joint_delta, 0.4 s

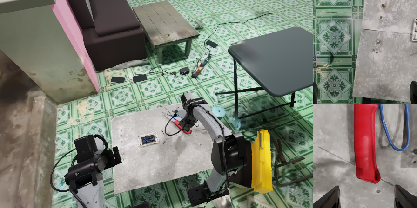R joints 0 107 83 -67 1 -31, 344 -207 79, -1 -1 -100, 52 -85 1, 57. L joints 7 71 77 -77 1 2, 251 234 222, 34 2 -94, 8 -100 0, 98. Camera 77 51 893, 49 -13 -86, -26 -96 0

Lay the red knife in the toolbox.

R505512463551494471501 L500500500500500500501
